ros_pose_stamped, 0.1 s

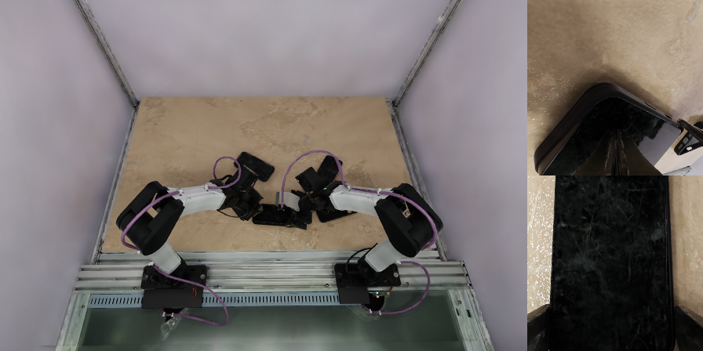R 206 -67 21, 4 50 -86, 99 -11 -2, 76. L 223 34 30, 11 -51 -85, 60 -65 47, 0. Camera -172 34 970, 49 -1 -87, -1 -100 1
right_pose: {position: {x: 0.2056, y: -0.0671, z: 0.0209}, orientation: {x: -0.721, y: -0.642, z: -0.188, w: 0.179}}
right_gripper: {position: 0.0759}
left_pose: {position: {x: 0.2229, y: 0.0335, z: 0.0298}, orientation: {x: 0.908, y: 0.319, z: -0.037, w: 0.270}}
left_gripper: {position: 0.0000}

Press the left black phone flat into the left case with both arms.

right_pose: {position: {x: 0.2066, y: -0.0661, z: 0.0216}, orientation: {x: -0.721, y: -0.642, z: -0.189, w: 0.178}}
right_gripper: {position: 0.0677}
left_pose: {position: {x: 0.2114, y: 0.0399, z: 0.0451}, orientation: {x: 0.908, y: 0.318, z: -0.039, w: 0.272}}
